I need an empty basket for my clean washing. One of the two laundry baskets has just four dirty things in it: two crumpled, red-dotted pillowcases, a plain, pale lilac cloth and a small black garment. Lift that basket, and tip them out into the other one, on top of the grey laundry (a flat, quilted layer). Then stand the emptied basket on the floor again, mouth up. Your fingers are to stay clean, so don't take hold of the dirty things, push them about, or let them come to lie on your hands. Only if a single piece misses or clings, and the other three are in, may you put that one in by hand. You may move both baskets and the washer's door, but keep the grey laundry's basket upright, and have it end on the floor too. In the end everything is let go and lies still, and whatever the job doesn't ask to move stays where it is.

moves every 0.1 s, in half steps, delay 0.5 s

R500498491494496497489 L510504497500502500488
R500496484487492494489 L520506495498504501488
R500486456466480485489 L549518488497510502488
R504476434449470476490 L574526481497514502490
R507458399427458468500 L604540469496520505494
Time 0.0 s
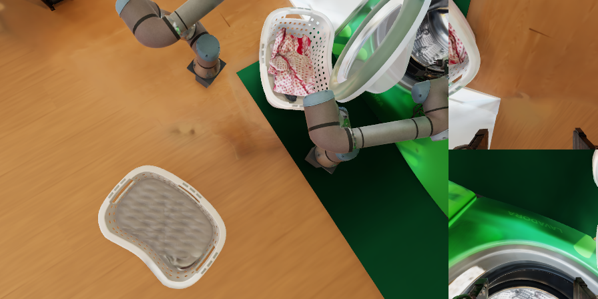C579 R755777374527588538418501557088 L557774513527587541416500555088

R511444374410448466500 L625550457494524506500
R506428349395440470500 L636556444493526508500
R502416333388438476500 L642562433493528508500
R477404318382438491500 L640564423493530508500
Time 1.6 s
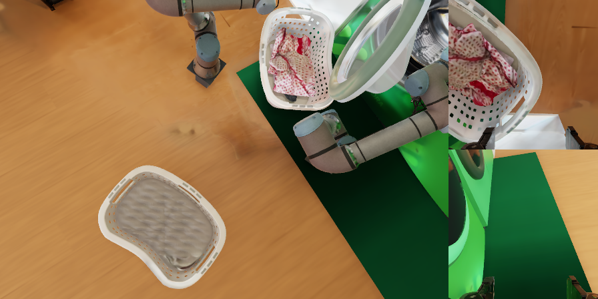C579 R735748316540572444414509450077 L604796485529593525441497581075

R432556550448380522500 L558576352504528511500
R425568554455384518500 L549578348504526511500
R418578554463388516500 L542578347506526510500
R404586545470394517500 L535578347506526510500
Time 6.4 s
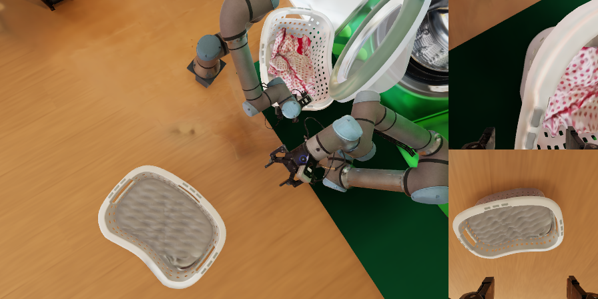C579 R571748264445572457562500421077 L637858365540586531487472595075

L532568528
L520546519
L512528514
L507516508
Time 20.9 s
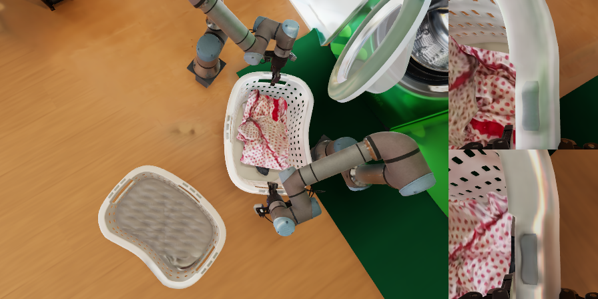C579 R594843255501586551498551414039 L598844390499590455502545590038

R502412349499466507490 L341404317494466506490
R496414364500464509490 L330404325495466507490
R488416382500464512490 L318406334493464508490
R483420397498462513490 L312408342493464511490
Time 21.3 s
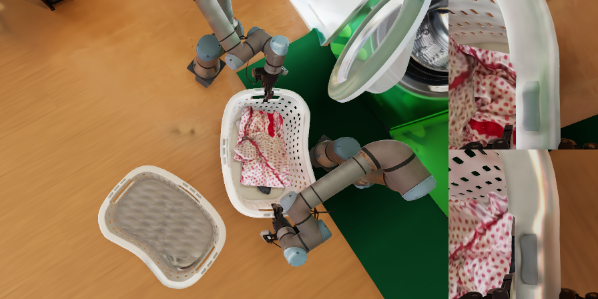C579 R596833233496586551506551414039 L587834367502590456492544590038

R475422415495462516490 L302412350490462515490
R470426427494462517490 L298416355488460516490
R464430440493460520490 L294422359488460519490
R459432452491460521490 L290426361486458520490
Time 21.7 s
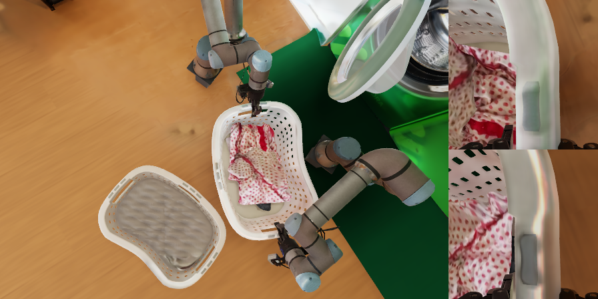C579 R597822210486586549518551416039 L567823342507590457478544587038

R454434464489460525490 L288430365485458522490
R452436472487460526490 L286432366483458523490
R448440481485458527490 L286436366482458524490
R445440488482458529490 L288438365480458525490
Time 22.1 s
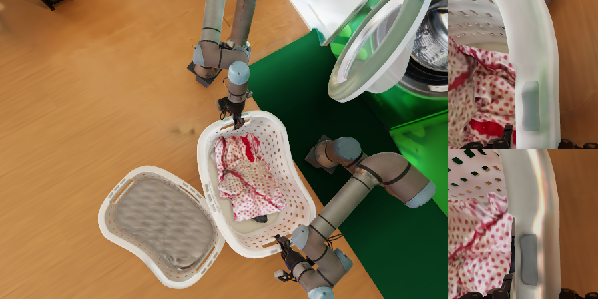C579 R594813199473586544528551418039 L544813324509589456462544582038

R441442494480458530490 L291440363475458525490
R439444498477460529490 L294440364474458526490
R442448503478464526490 L316446374474460524490
R447454505479468524490 L338450385475464521490
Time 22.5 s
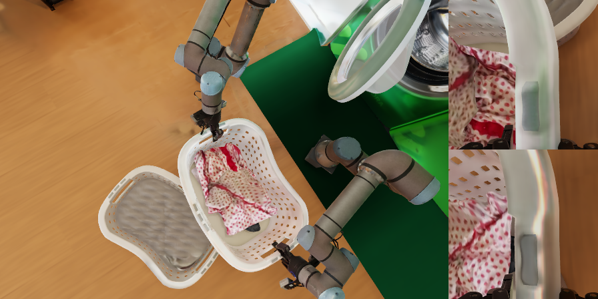C579 R590806193461585536536550421039 L521806310508588453447544573038

R457462506483476519490 L377460409480472518490
R466470505487482514490 L409468430485478513490
R478480506492488509490 L444478454489486509490
R487486505495494507490 L468484472493492504490
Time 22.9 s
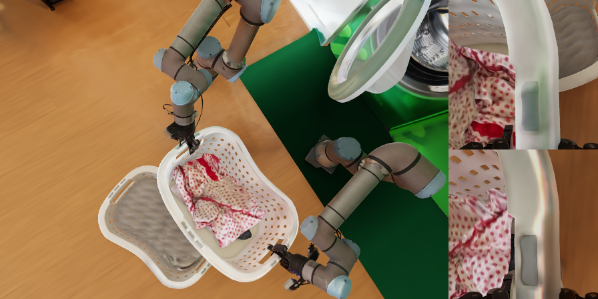C579 R583799191445581519545548425039 L493799292508585447430542557038

R491490505 L484488484497496502490
R496492505 L494490490
R498494504 L499492494
R498494504 L501494497
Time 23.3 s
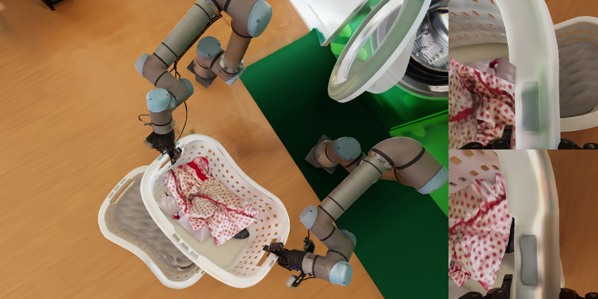C579 R578795191438578507550546427039 L477795281508581442421541545038

R498496504 L502494496
R498496504 L502494496
R498496504 L502494496
R498496504 L503494498
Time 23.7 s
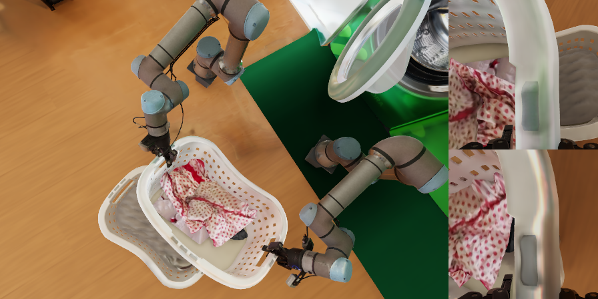C579 R576794191436577503551546427039 L473794278509580440419540542038

R498496504 L503494498
R498496504 L503494498
R498496504 L503494498
R498496504 L503494498
R498496504 L503494498
R486496496 L491494489497498502490
R475498489497500502490 L479496480495498503490
R443500464491500508490 L445498455489498509490
R412500442486500512490 L415498431484498512490
R376504416479498516490 L378500403478496517490
R349506397475498521490 L351500382472496520490
R331506384472498523490 L331502368472496523490
R320508377470498524490 L319502359468496525490
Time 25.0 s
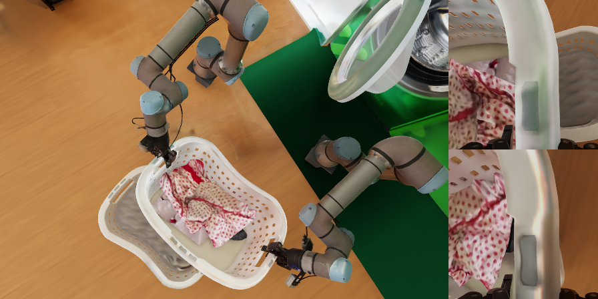C579 R575794191436576503551546427039 L471794277508580440418540542038

R315508373468498525490 L315504357468496525490
R312508372469498527490 L311504354468496525490
R311508370469498527490 L311504354468496525490
R311508370469498527490 L311504354468496525490
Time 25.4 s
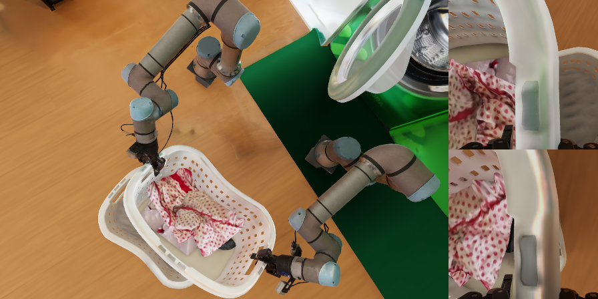C579 R562795181431572497549543424039 L458795267504575434416538538038

R312508372468498525490 L311504354468496525490
R312508372468498525490 L311504354466496526490
R317512376466498526490 L318510357465496527490
R322518378465498527490 L324514361465496527490
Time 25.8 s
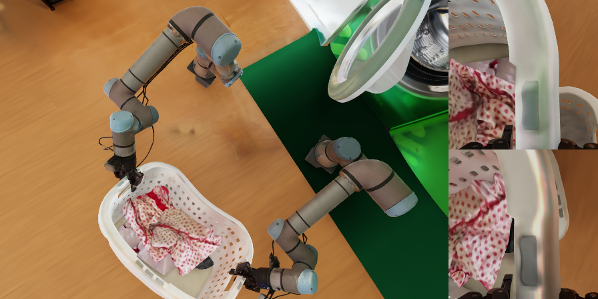C579 R541796166425564487546538420039 L435796250498567426412533533038

R351540391459500533490 L354534376459496533490
R377558404452500537490 L383554392452496537490
R415560431449500540490 L422556420448496539490
R444554454449500540490 L452552444447498540490
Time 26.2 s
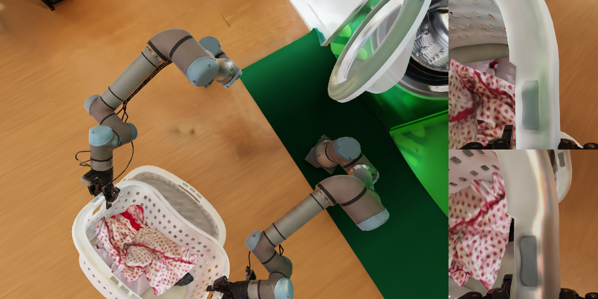C579 R518798150419554479543532416039 L412797233492556418408528528038

R472536479449500540490 L481534471448498539490
R489520497450500538490 L500518491449498540490
R502506512454500536490 L512504505454498536490
R509496520455500535490 L520496514457498534490
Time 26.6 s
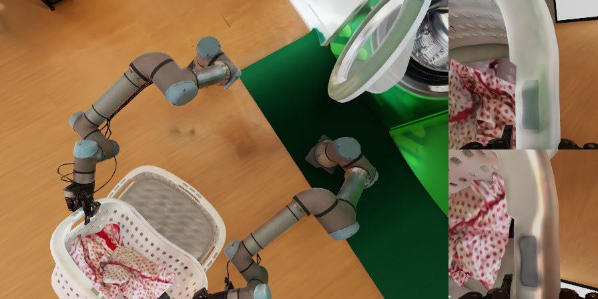C579 R499802135413539471540523411039 L392801217487541410405520523038

R512492521465502527490 L521490516465498527490
R511492519472502520490 L520490514473498522490
R507492517480502514490 L517492509483498514490
R504494511489500509490 L512492505489498509490
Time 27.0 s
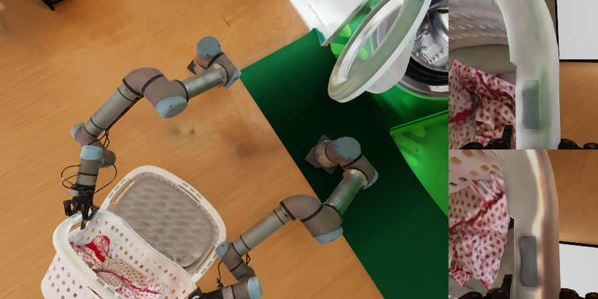C579 R495808131409520465538512408039 L387807213483521404403511520039

R500494509493500504490 L510492501494498506490
R499496507 L509492500
R498496505 L508494498
R498498504 L508494498
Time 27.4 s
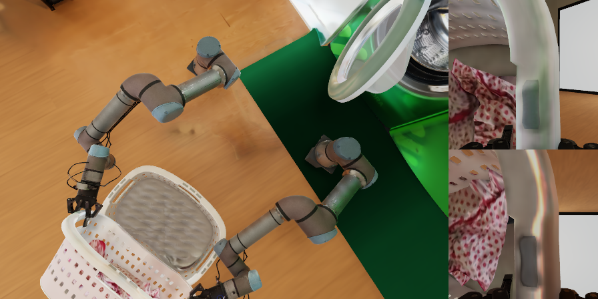C579 R496808133407501463537501407039 L389807215481501402402501519039

R498496504 L508494498
R498496504 L508494498
R498496504 L508494498
R498496504 L508494498
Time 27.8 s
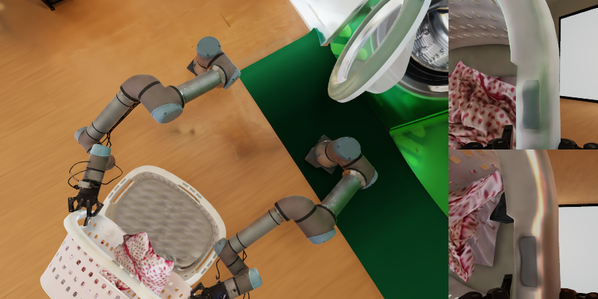C579 R497807133407498463537499407039 L389807215481498402402499519039

R498496504 L506494499
R498496504 L506494499
R498496504 L506494499
R499496507498502501490 L509494500
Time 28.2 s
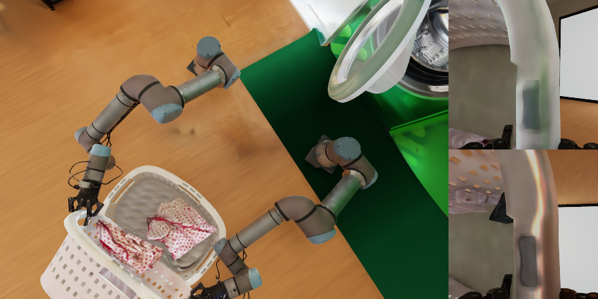C579 R497808133407498463537498407039 L389807215481498402402499519039

R500496509498502504490 L510494501497498502490
R506496515494502506490 L516496507494498506490
R510496522491502508490 L519496512491498508490
R515500526489500509490 L524498518487498510490
R518500531487500510490 L527498524485498511490
R519498533485500511490 L528498525485500511490
R521492537484500512490 L529496527484500512490
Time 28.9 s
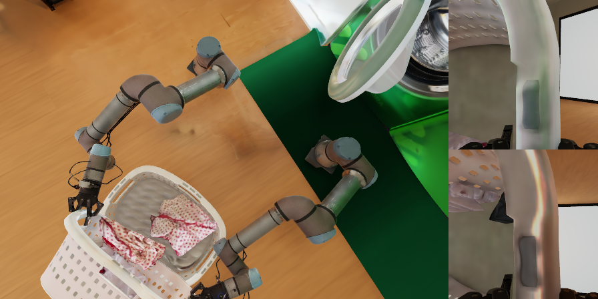C579 R497807133407497463537498407040 L389807216481497402402499519039

R521490537484500512490 L530496529484500512490
R521490537482500513490 L530496529485498513490
R521490537483502514490 L530496529485498513490
R521490537483502514490 L530494529485498513490
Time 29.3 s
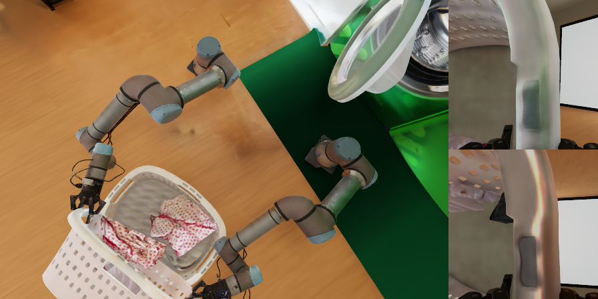C579 R499808136407493464537496407040 L391807218482492402402496519039

R524486539483502514490 L533492530483498514490
R525488541481502515490 L535488533481498515490
R533462550474500519490 L543462543474498519490
R538438559469500522490 L547436551470498524490
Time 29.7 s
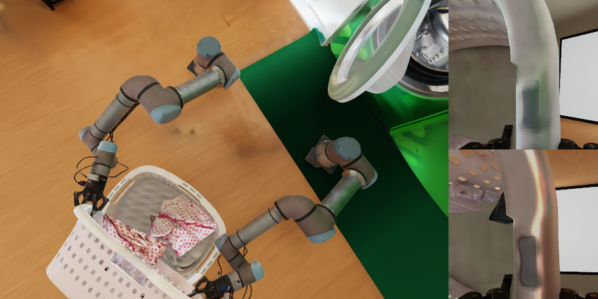C579 R501808139408486464537492408040 L394806221482485403402493519039

R543400563465500527490 L553398557465498527490
R545364567461500529490 L554366559461498529490
R535334554468500525490 L546334548468500525490
R525318541474500519490 L535316533475500521490
